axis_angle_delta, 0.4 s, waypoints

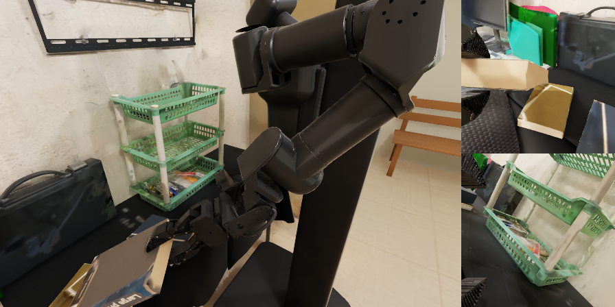R 141 -110 133, 84 53 -13, 20 -53 -82, 105. L 31 543 270, 65 53 -54, -40 -37 -84, 39. Camera -294 745 680, 51 -73 -45, -82 -57 0

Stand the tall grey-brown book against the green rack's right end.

right position: -1.7 5.6 1.0; rotation: 0.73 0.47 0.50 34.7
left position: -3.3 -0.6 5.3; rotation: -0.63 0.69 0.35 27.0; gripper: 0.0
